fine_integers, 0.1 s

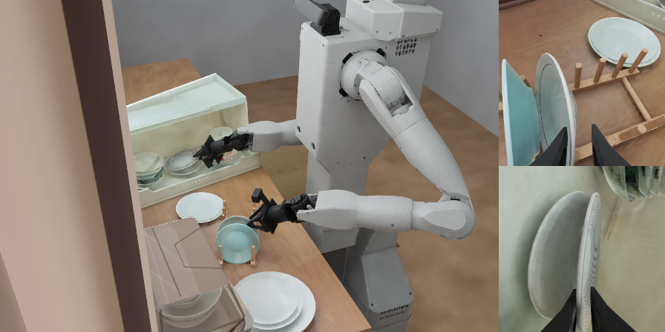R 453 -326 69, 71 -47 -52, 43 -29 86, 12. L 402 174 111, 60 -57 -56, -64 -76 9, 21. Camera 887 1500 1299, -28 -78 -56, -94 34 0
45291,-32586,6912,19122,10282,5796,1196,40208,17391,11073,23392,-7890,11977,2127

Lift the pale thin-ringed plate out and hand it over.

45156,-32558,5715,20189,10859,5250,1780,40733,17357,11190,23426,-7837,12134,0
